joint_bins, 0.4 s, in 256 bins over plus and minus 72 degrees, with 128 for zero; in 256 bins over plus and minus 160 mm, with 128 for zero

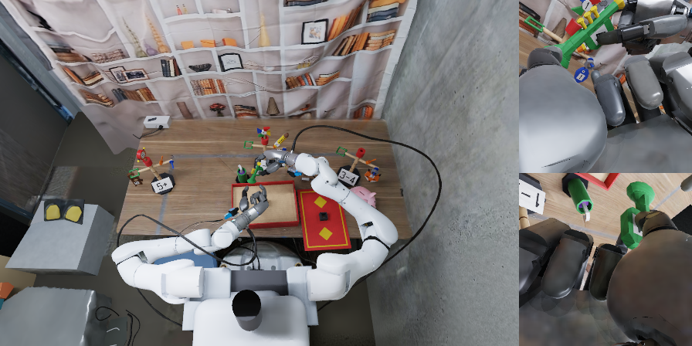R joints -15 -56 -36 -129 12 -37 42, 490 -8 311, -30 55 -78, -95 -20 22, 11, tips -33 -154 230, -33 -171 229, -9 -140 134, 11 -142 126, 27 -153 114. L joints 31 66 62 -160 141 -35 -30, 426 15 288, 99 12 5, 12 -99 -8, 46, tips -44 142 229, -43 197 230, -13 148 138, 9 151 137, 24 157 120. Camera -110 -33 1416, 47 2 -88, 0 -100 -2

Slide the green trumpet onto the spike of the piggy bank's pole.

127 126 131 128 130 128 128 0 128 128 128 128 128 128 128 128 128 128 128 128 128 128 128 127 129 125 127 120 129 126 132 128 128 128 128 128 128 128 128 128 128 128 128 128 128 128
